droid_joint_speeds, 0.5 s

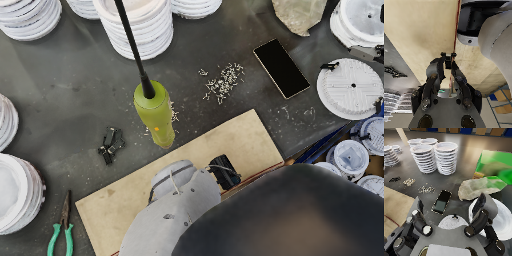R joints -90 -51 155 -121 0 -28 79, 354 -454 239, 90 36 -23, 37 -93 1, 121. L joints -83 -102 47 -124 -50 -23 -27, 225 25 56, 0 0 -100, -100 -3 0, 13. Camera 193 31 791, 25 -14 -96, -48 -88 0

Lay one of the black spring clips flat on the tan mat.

[0.00, 0.00, 0.00, 0.00, 0.00, 0.00, 0.00, 0.00, 0.23, 0.01, -0.16, 0.23, -0.63, 0.59, -0.36, 1.00]
